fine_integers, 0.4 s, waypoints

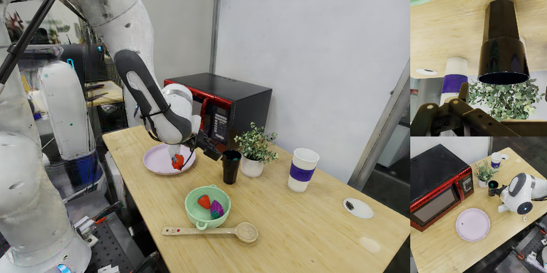R 548 -39 155, 71 -34 -62, 42 91 -1, 87. Camera 58 -475 598, 59 63 -50, 74 -68 1
54772,-3861,15491,4740,21986,-2498,8735

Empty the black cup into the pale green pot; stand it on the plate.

55217,-3949,15233,4856,22177,-2308,8693
